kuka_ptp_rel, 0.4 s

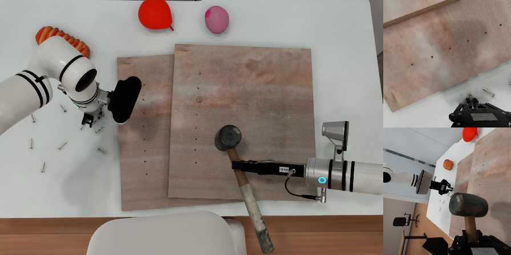R joints 8 79 45 64 -33 61 -56, 231 -139 121, 15 88 -44, 17 -47 -87, 24. L joints -64 -100 156 42 -82 -60 69, 377 193 10, 2 9 -100, -94 35 1, 9. Camera 144 -11 881, 22 -3 -98, -2 -100 3

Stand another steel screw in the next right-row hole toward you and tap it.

R: GRIP(0.0)
L: PTP_REL {A1 -10.15, A2 -7.12, A3 8.44, A4 3.51, A5 9.42, A6 -9.11, A7 -22.76}
L: GRIP(9.4)
